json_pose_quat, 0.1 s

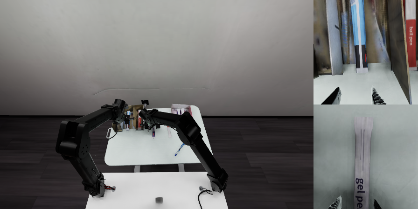R 389 26 33, 31 -1 -95, 1 -100 1, 34. L 387 223 120, 32 0 -95, -4 -100 -1, 33. Camera -87 -9 863, 64 0 -77, -4 -100 -3
{"right": {"position": [0.389, 0.026, 0.033], "rotation": [0.005, 0.988, 0.004, 0.156], "gripper": 0.034}, "left": {"position": [0.387, 0.223, 0.120], "rotation": [0.002, -0.986, 0.021, -0.164], "gripper": 0.033}}

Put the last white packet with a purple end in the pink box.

{"right": {"position": [0.392, 0.024, 0.015], "rotation": [0.006, 0.987, -0.006, 0.161]}, "left": {"rotation": [0.002, -0.986, 0.020, -0.164], "gripper": 0.034}}
